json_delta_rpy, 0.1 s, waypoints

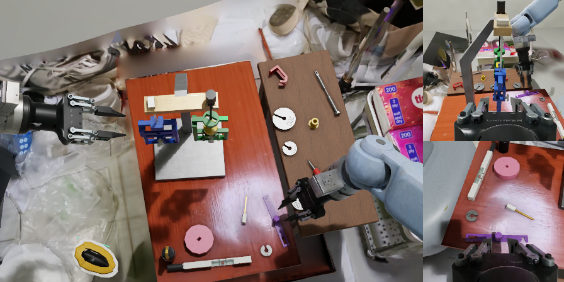R 315 -189 48, -12 48 -87, 97 25 1, 27. L 486 134 308, -5 -87 -50, -100 6 0, 38. Camera 108 6 1352, 30 -4 -95, -13 -99 0

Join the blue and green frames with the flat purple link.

{"right": {"position": {"x": -0.7, "y": -1.9, "z": -2.6}, "rotation": {"roll": -0.1, "pitch": 0.3, "yaw": 0.2}, "grip": 0.26}, "left": {"position": {"x": 0.2, "y": -0.3, "z": 0.1}, "rotation": {"roll": 0.0, "pitch": 0.2, "yaw": -0.1}}}
